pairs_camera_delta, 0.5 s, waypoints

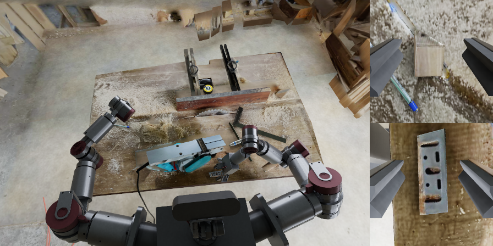R 175 275 1208, -28 49 83, -9 -87 48, 55. L -391 -70 1352, -20 8 98, 72 -66 20, 61. Camera 1210, -2 -49 -87

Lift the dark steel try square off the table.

R: position x=+27 y=-18 z=-48 rotation rx=+0.1 ry=-0.1 rz=+0.2 grip=+1 | L: position x=+0 y=+0 z=+0 grip=+1
